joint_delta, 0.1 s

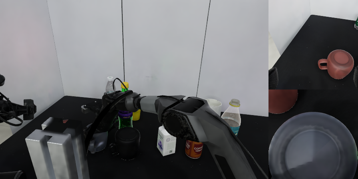R joints 60 130 -109 3 44 -3, 295 176 59, 22 44 -87, 86 -51 -4, 94. L joints 19 12 -36 0 55 0, 133 352 244, 83 30 -47, 34 -94 -1, 99. Camera -242 -90 512, 89 19 -41, 21 -98 0

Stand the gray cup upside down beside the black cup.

R501504495497511510459 L502500500500500500501
